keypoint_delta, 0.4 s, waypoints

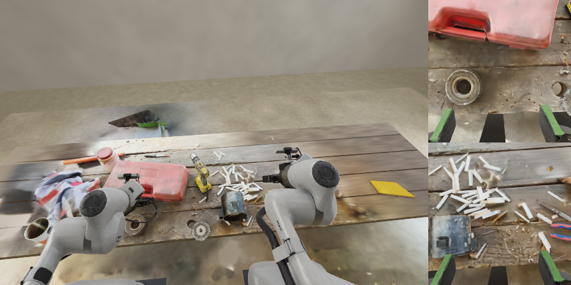R 263 694 408, -4 88 48, 100 1 6, 85. L -343 777 338, -5 92 40, 99 1 10, 86. Camera 1083, -1 74 67, 100 1 0

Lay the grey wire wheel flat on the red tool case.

L631598495506509476506511476
